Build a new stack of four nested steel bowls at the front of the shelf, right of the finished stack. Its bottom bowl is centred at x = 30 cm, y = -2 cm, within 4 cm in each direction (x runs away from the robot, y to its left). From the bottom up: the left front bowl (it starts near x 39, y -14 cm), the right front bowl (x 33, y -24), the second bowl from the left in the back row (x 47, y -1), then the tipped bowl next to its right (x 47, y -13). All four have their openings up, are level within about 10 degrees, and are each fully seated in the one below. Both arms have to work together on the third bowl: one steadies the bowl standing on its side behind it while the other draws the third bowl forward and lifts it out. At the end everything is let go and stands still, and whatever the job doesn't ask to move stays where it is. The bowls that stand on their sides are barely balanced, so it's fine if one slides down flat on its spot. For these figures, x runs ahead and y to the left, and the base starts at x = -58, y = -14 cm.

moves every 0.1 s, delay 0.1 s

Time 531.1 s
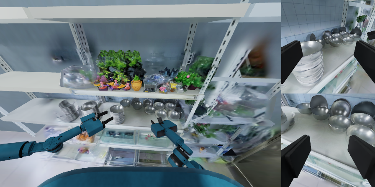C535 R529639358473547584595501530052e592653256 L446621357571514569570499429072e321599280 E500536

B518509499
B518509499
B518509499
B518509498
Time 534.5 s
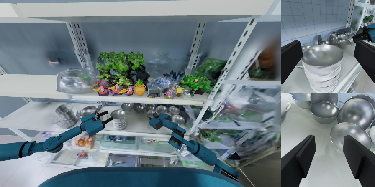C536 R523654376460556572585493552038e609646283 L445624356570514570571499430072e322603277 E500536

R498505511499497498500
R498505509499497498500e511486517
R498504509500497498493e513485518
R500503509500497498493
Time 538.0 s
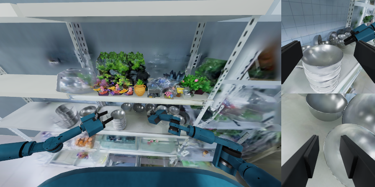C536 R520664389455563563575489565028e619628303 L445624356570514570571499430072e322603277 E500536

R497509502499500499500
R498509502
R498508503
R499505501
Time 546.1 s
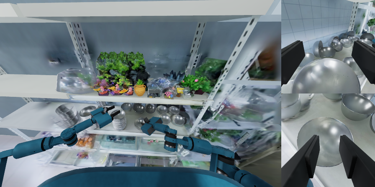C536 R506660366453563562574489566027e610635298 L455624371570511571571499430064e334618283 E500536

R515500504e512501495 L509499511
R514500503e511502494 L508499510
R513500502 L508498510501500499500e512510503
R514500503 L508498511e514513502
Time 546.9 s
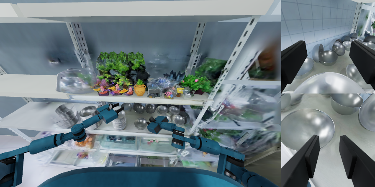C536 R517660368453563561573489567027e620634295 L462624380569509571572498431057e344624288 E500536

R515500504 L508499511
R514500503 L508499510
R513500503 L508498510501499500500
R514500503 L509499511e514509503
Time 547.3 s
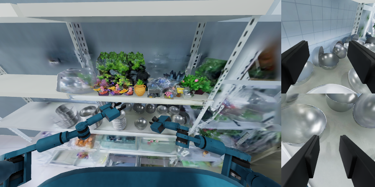C536 R523661369453563561573489568027e626633294 L465624384569508572572498431053e349627290 E500536

R515500503 L509499511501500499500e515509503
R513500503 L508497510
R513500503500499500500 L507499511500500499493
R514500503 L508499511501500499493
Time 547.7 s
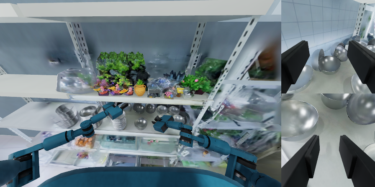C536 R529661370452563561573489568027e631632293 L469624389569507572572499431051e354629292 E500536

R514500504 L508499511
R513500503 L508499510
R508500502e510492502 L504498505
R507500501e510491503 L504498505e509506499
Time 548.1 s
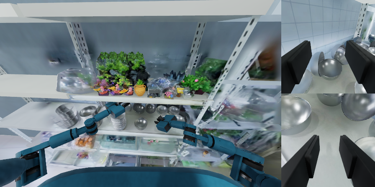C536 R534661371452564561572490568027e636631292 L472624393569506572572499431046e359631294 E500536

R509499502 L506499507e512507500
R510500503 L506499507
R509500502 L505499507500499499500
R508500502 L505499506
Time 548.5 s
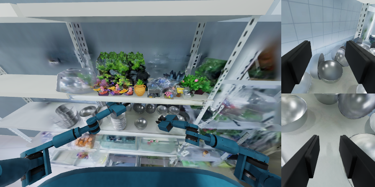C536 R538662372452564561572489568027e640628292 L474623396569505573573498431046e363632295 E500536

R507500502500499500500 L505499505
R506499501e508491503 L503499504
R506499501e508491503 L503499504501500500493
R505499501 L503500504501500500493
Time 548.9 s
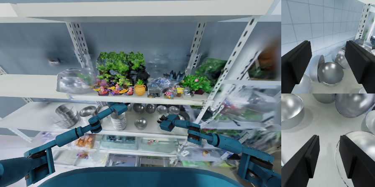C536 R540661373451563560572489569027e643626292 L476623398568505573573498432043e365633296 E500536

R505500501 L503499504
R505500501 L503499503
R504500501 L502499503
R503499501 L502499503
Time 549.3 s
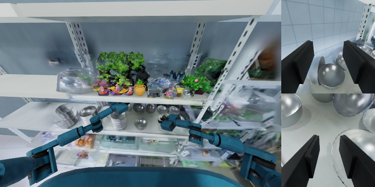C536 R542662373451563560572490569027e645625292 L477624400568505573573498432040e367633297 E500536

R503499501 L502499502
R503500501 L502499502
R503500500e505493503 L501500502e505504498
R503499500e505492503 L502500502e506504498
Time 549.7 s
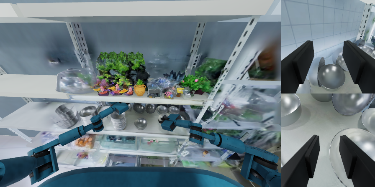C536 R543662373451564560572490569027e646624292 L477623401568505573573499432040e368633297 E500536

R503499501 L502499502
R502499501 L501499502
R503500501 L501499502500500499500
R503500501 L502500502
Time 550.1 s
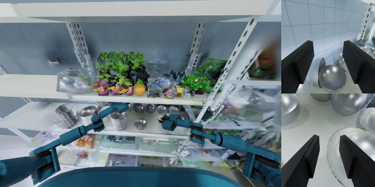C536 R544661374451563560572489569027e647623292 L478623402568504573573499432040e370634297 E500536

R502499500 L502500502
R502499500 L501499501
R503500501 L501499501
R503500501 L502500502
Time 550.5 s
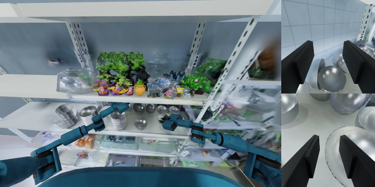C536 R545662374451563560572490569027e648622292 L479623402568504573573498432040e371635297 E500536

hold
hold
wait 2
R498503500499499499500
R497507500
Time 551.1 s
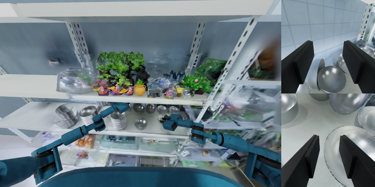C536 R546662374452564560571490569027e648622292 L479624402568504573573498432040e371635297 E500536

R497509501
R497510501500500499500
R497509502
R498509502
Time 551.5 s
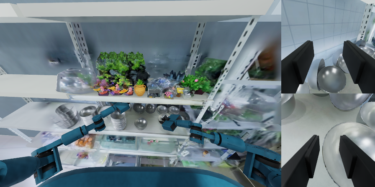C536 R545666375452565560571489569027e647623292 L479624402568504573573498432040e371635298 E500536

R499509502
R498510503
R499505502500500499473
R500501500500500499473e500496503
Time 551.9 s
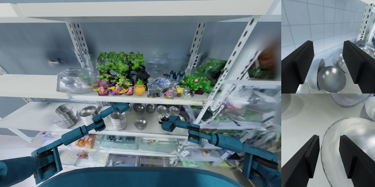C536 R545669376453565560571489569021e646624292 L479624402568504573573498432040e371635298 E500536

R499499500500500500485
R500499500500500500493
R500499500500500500493
R500500500500500500493
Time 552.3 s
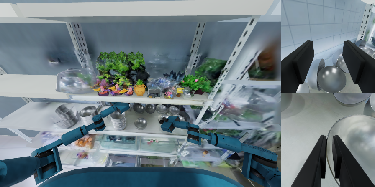C536 R544670376453565559571488570008e645623293 L479624402568504573573498432040e371635298 E500536

R497491498
R494482497
R488477498
R483475498
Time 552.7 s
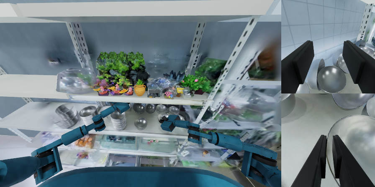C536 R543666375453566559571488569008e645622294 L479624402568504573573498432040e371635298 E500536

R480474498
R478473499
R486483499
R495494499
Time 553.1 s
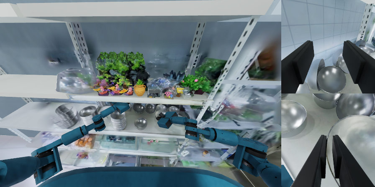C536 R535655374453565559571488570008e640620300 L479624402568504573573498432040e371635297 E500536

hold
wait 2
R494500499
R488499498
R485499496
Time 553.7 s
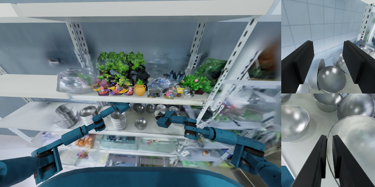C536 R533654374453565559571488569008e638620302 L479624402568504573573498432040e371635298 E500536

R488500497
R488500497e487508499
R486499496e485509499
R485499496
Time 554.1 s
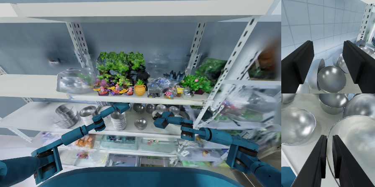C536 R528655373453565559571488569008e633622303 L479624402568504573573498432040e371635298 E500536

R487499497
R488499497
R487500497
R486500496
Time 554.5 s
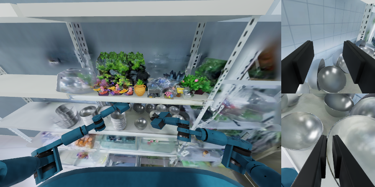C536 R522654372453565559571488569008e628623304 L479624402568504573573498432040e371635297 E500536

R487499496
R488499497
R486499497
R486499497e485506499
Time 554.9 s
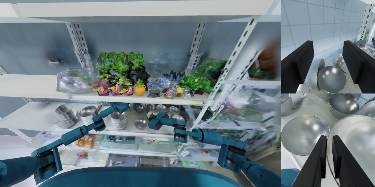C536 R517654370453565559571488569007e623625305 L479624402568504573573498432040e371635297 E500536

R487499497e486507498
R487500496
R486500496
R486499497
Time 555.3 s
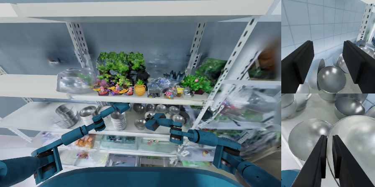C536 R511654369453565559571488569007e616627305 L479623402568504573573498432040e371635297 E500536

R488499497
R488500497
R486500497
R485500496
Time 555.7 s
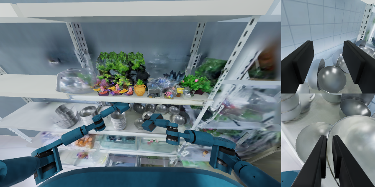C536 R506655368453565559571488569007e612627306 L479623402568504573573498432040e371635297 E500536

R488500497
R488501497
R487501497
R486500496
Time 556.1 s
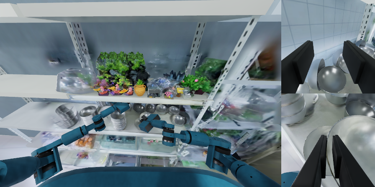C536 R500655367453565559571488569007e607627306 L479623402568504573573498432040e371635297 E500536

R487500496
R487501497
R487502497501500500494
R489502497
